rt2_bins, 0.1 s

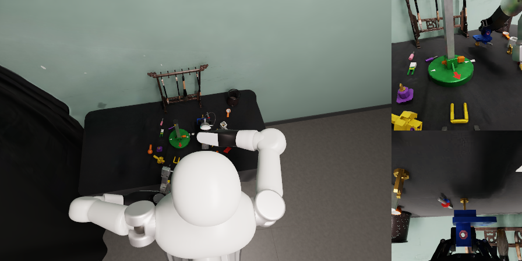R 597 -74 82, 71 -6 -70, 8 100 0, 22. L 314 148 34, 84 -29 -46, -33 -95 0, 44. Camera -40 21 1267, 43 -2 -90, -10 -99 -2

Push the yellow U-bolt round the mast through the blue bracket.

0 128 128 128 128 128 128 255 132 127 126 128 128 128 91
